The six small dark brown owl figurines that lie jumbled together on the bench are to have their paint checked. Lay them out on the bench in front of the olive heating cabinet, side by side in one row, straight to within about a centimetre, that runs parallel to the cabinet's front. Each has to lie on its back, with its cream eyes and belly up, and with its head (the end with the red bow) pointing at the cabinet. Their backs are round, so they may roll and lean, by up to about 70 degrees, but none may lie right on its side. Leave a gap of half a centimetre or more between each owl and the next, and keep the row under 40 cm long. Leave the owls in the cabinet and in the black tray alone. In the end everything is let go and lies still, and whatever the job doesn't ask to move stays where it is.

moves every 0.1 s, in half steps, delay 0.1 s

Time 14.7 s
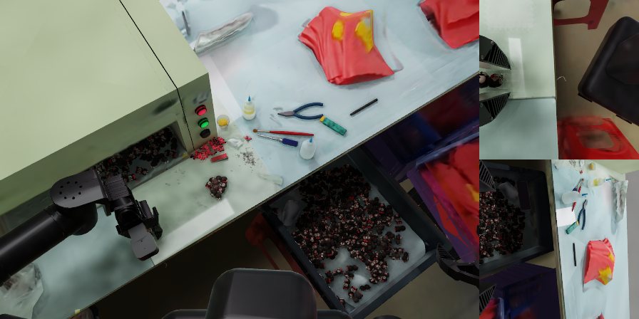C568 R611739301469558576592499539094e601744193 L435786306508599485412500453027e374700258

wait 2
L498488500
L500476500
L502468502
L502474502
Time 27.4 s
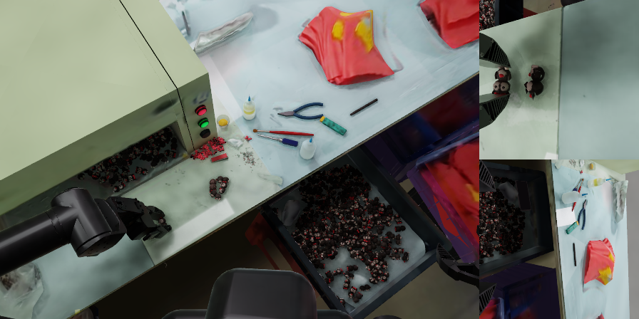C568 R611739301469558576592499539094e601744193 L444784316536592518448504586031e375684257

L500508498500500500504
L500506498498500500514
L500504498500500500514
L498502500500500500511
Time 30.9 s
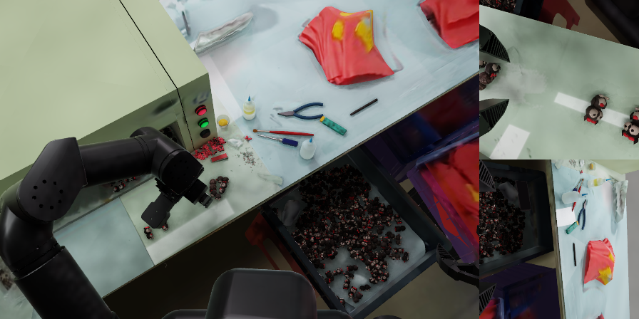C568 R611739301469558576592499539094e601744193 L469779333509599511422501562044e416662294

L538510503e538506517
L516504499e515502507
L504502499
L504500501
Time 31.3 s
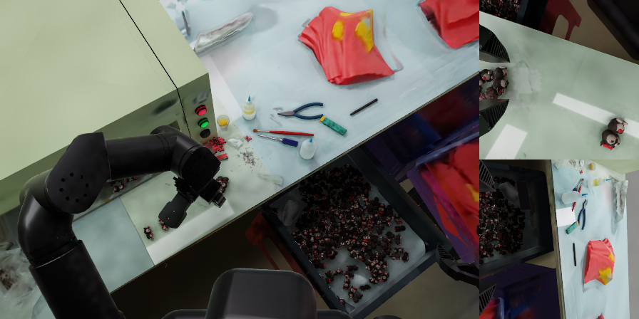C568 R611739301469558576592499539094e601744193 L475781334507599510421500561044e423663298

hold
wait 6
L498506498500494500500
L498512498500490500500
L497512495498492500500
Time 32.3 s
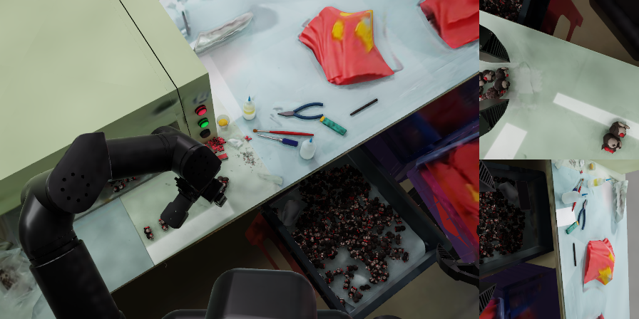C568 R611739301469558576592499539094e601744193 L476781334507599511419500559044e423663298

L496512497
L496512499
L498512502
L498512500
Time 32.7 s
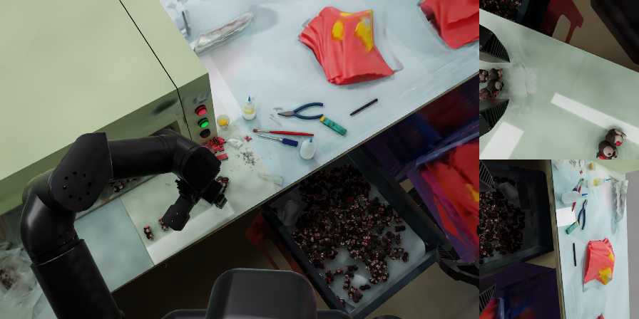C568 R611739301469558576592499539094e601744193 L475784333507599510418500557044e423665299

L498510502
L498510500
L498510502
L498508500
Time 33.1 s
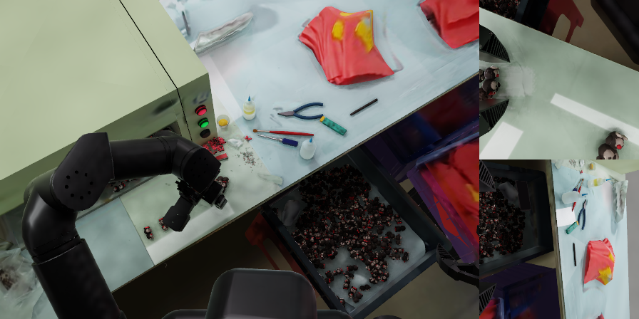C568 R611739301469558576592499539094e601744193 L475786333507599510418501557044e423666299

L498506500
L498506500
L499506504
L503504507
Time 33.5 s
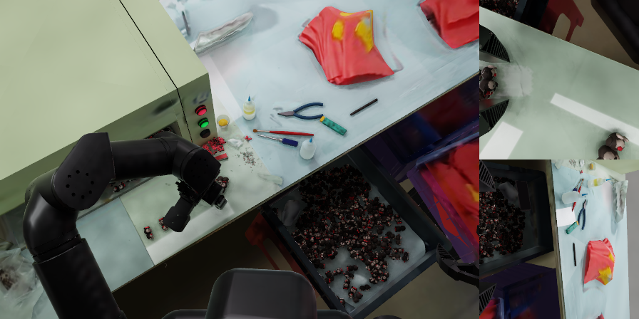C568 R611739301469558576592499539094e601744193 L475787333507599510417500556044e423667300

L503502507
L503500505e495510503
L505500505e495510503
L505500507
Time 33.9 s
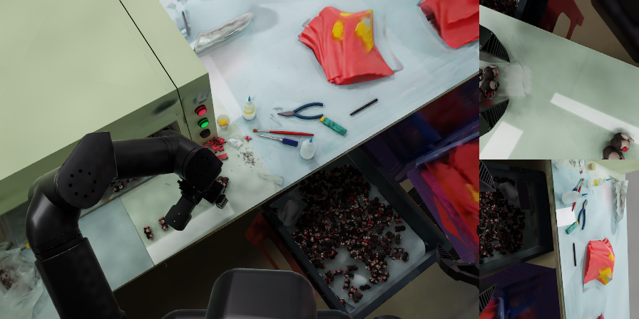C568 R611739301469558576592499539094e601744193 L476787334507599510418500557044e424668300

L501500504
hold
hold
hold
L500500500500500500480
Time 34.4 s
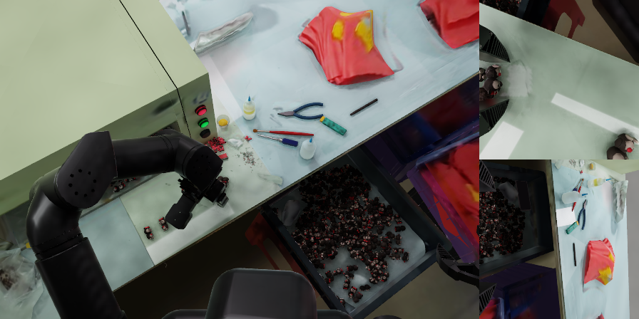C568 R611739301469558576592499539094e601744193 L476787335507599510417500556044e424668301

L500500498500498500480
L500488498500498500484
L500476500500498500493
L499468504502500500493
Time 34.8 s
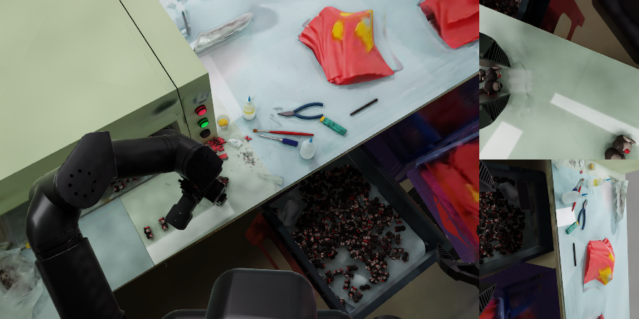C568 R611739301469558576592499539094e601744193 L476786334507599509417500556031e424668300

L499468504502500500493
L500468502
L500476502
L500488502
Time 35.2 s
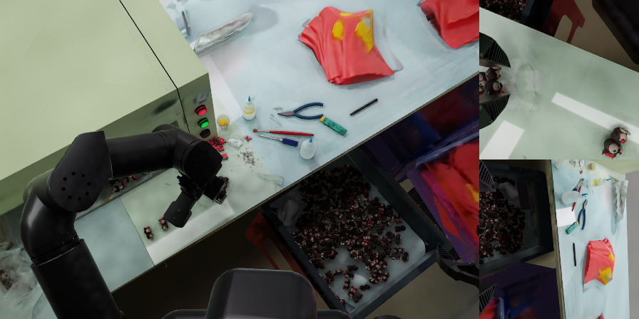C568 R611739301469558576592499539094e601744193 L476780335507599510417500556031e423664299

hold
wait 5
L494500499500502500490e496498497
L476502496502510500490e492490490
L453506490504518503490e483478483
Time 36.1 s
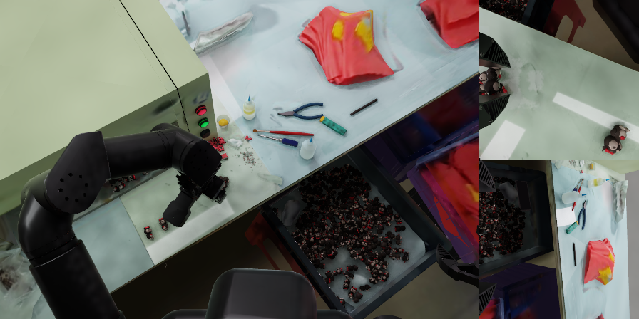C568 R611739301469558576592499539094e601744193 L475779335507599510418500557031e422663298

L433506478501526504490e476470475
L423504466499530504490e471466469
L419502455495532503490e470464464
L424500446493532503490e472468463
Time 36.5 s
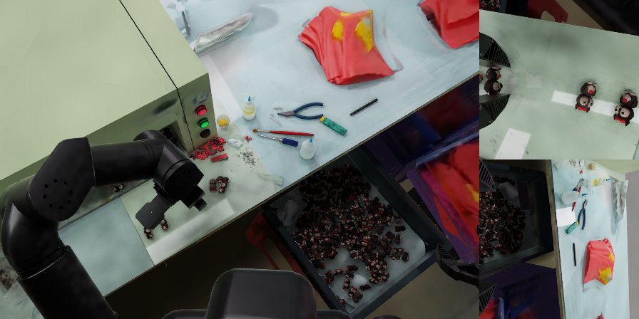C568 R611739301469558576592499539094e601744193 L462781330507599509431498573031e418658293

L432500445491528503490e473472467
L450500451491522503490e481480472
L469498468494514501490e489488484
L488498488e495494493
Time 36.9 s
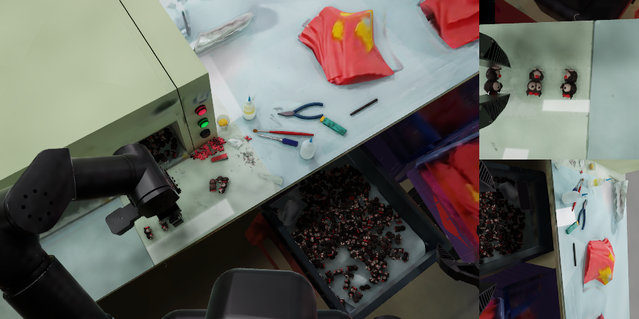C568 R611739301469558576592499539094e601744193 L451781320507600503446501584031e413653287

L496500499
hold
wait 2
L498508500
L498516500
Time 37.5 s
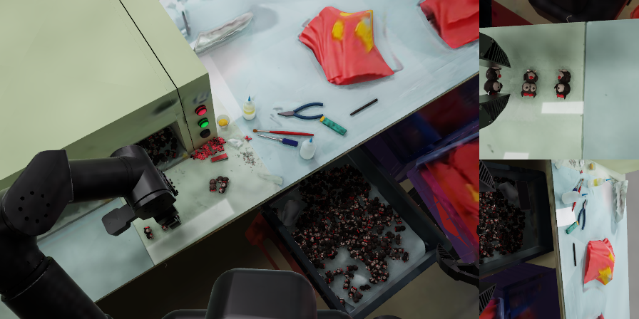C568 R611739301469558576592499539094e601744193 L450781319507600502447502585031e412652286

L498518498
L500516500
L500516500
L500514500
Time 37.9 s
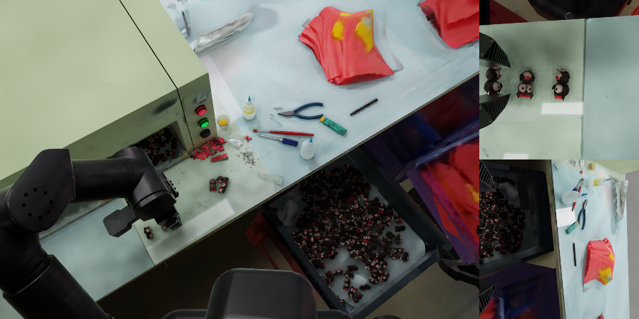C568 R611739301469558576592499539094e601744193 L450783319507600502447502585031e412654287

L498512500
L498512502
L498510500
L500508500
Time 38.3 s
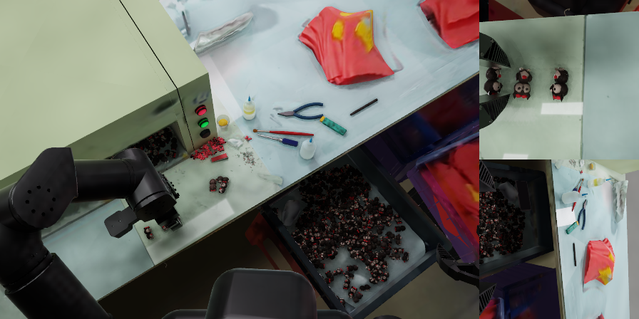C568 R611739301469558576592499539094e601744193 L450786319508600502447502585031e413656289

L500508500
L500506500500500502514
L500502500500500502514
L500500500500500500511
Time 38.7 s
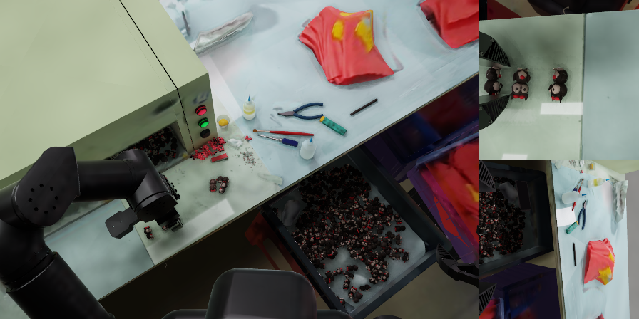C568 R611739301469558576592499539094e601744193 L450787319507600502447502585036e413656289

L500500502500500500505
hold
hold
hold
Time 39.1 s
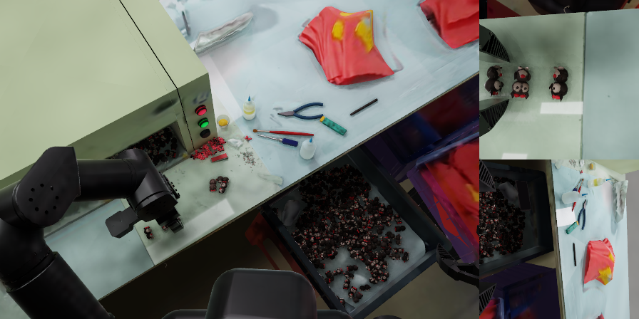C568 R611739301469558576592499539094e601744193 L450787319507600502447502585044e412656289

hold
L504498501508500489500
L506496503514500478500
L504496501517498474500
L506496503517500474500e408538443
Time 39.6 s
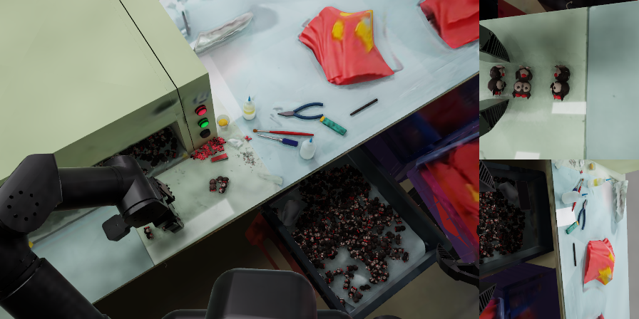C568 R611739301469558576592499539094e601744193 L451786320516598508448501585044e404658284

L506496501517500474500e407550439
L508496501517498473500
L510494502517500473500
L506496501515500472500
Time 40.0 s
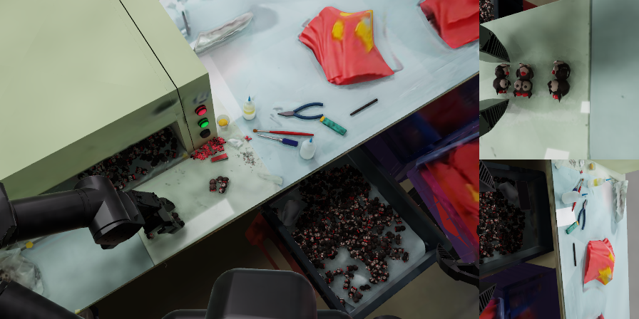C568 R611739301469558576592499539094e601744193 L452786321534592521448500586044e387668272

L506496501515498472500e428588412
L504496501515498474500e432606403
L508494501509498483500
L504496503503498494500
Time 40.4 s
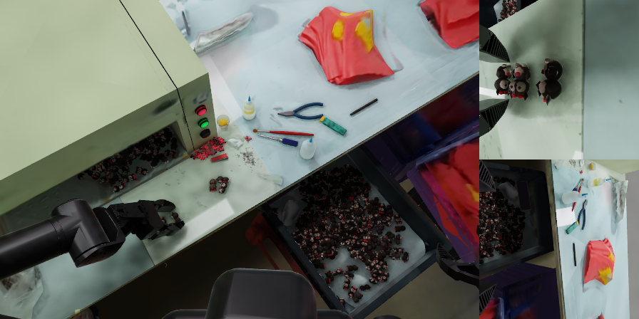C568 R611739301469558576592499539094e601744193 L453785321549582529449500586044e375683257

L502496502
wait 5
L502500500506498491500
L504502501511496484500
L504504499509492481500
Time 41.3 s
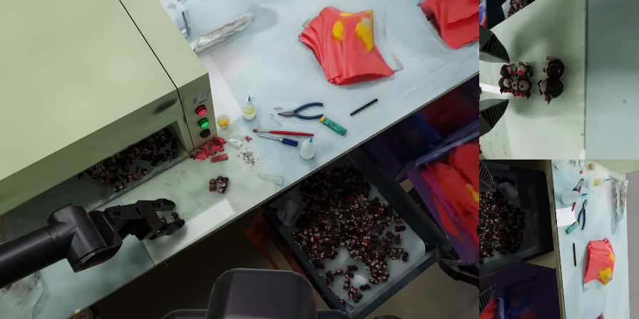C568 R611739301469558576592499539094e601744193 L453785322553578533448499585044e373689251

L506500501511492482500e497652392
L508498503508496487480e503612423
L498500500501496494480
L498498502500500500484
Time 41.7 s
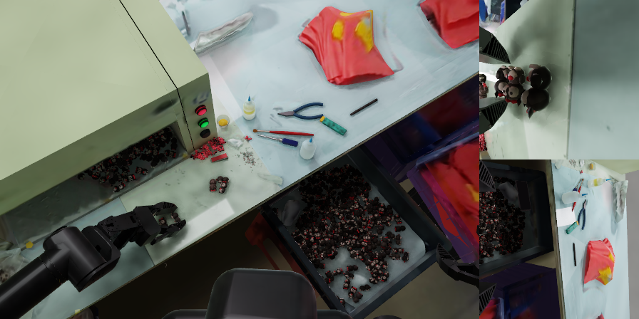C568 R611739301469558576592499539094e601744193 L454785322559571539444500583036e372710236

L498500500500500500493
L498502498500500500493
L500504498500500500493
L500500498492502513490
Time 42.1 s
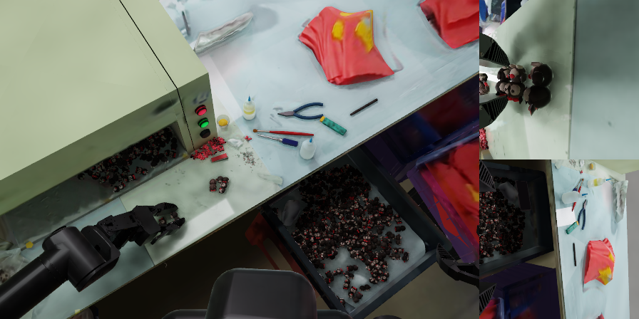C568 R611739301469558576592499539094e601744193 L454785322559570540444500583031e372707238

L498498498483502526490
L485500503481504537490
L496506499480504533490e546414606
L500508498480504531490e550444588
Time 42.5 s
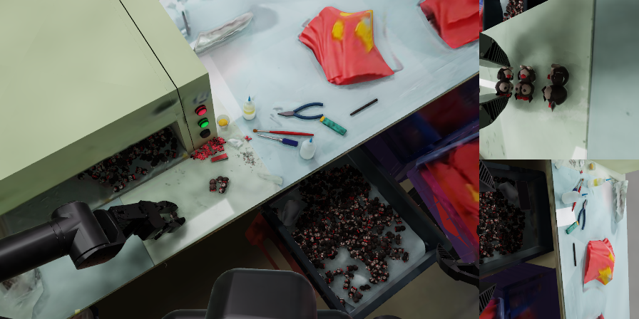C568 R611739301469558576592499539094e601744193 L453785322546583530445500583031e376682259

L502504500481504529490
L502504502483504529490
L499504504483504529490
L500504502483504529490
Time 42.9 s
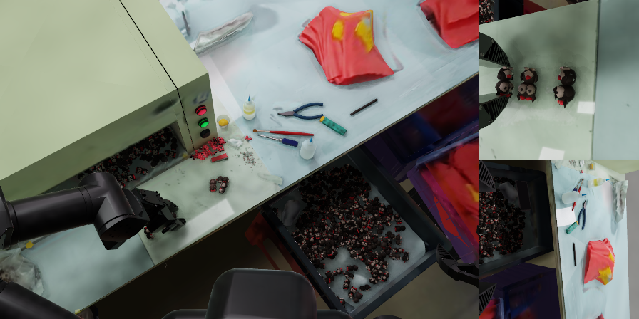C568 R611739301469558576592499539094e601744193 L453786321527595517446501584031e389670276

L499504504485504530490
L499504504482504531490
L499504504482502531490
L501502504483502529490
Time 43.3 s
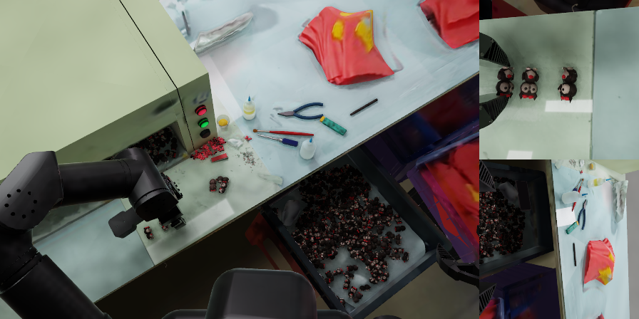C568 R611739301469558576592499539094e601744193 L452786320506600503447500585031e407663290

L500504502483502529490
L502504502491502517514
L504504503497502504514
L500502500498500500511
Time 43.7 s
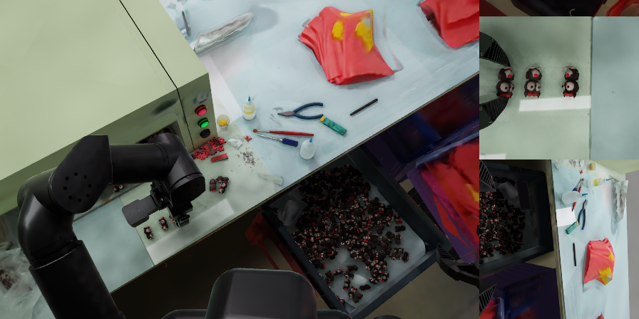C568 R611739301469558576592499539094e601744193 L452787321490599494448500586036e423662297

L500500500500500500505
hold
hold
hold
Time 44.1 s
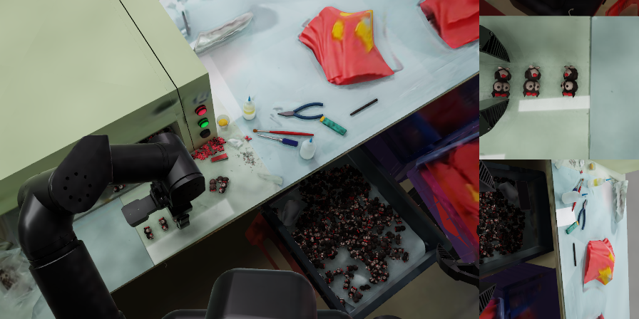C568 R611739301469558576592499539094e601744193 L452787321490599494448500586044e423662297

hold
L500488500
L500476500
L500472500
L502472502
